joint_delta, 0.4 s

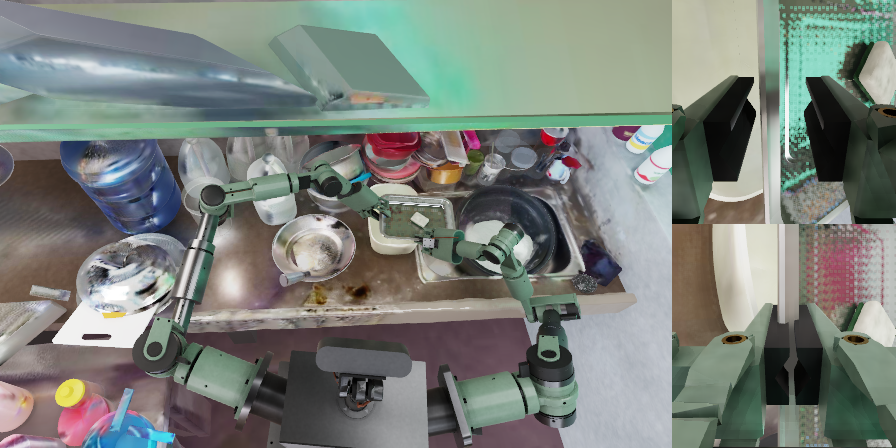R joints 141 -63 -99 -113 53 104 -44, 512 -204 283, 53 41 -75, 81 1 58, 2. L joints -8 78 4 -64 -116 44 -63, 590 -77 292, 10 -62 -78, 4 -78 62, 26. Camera -172 48 1449, 52 2 -85, 8 -100 2

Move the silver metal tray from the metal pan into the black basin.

R501500502499498497500498 L498497502492506494493510
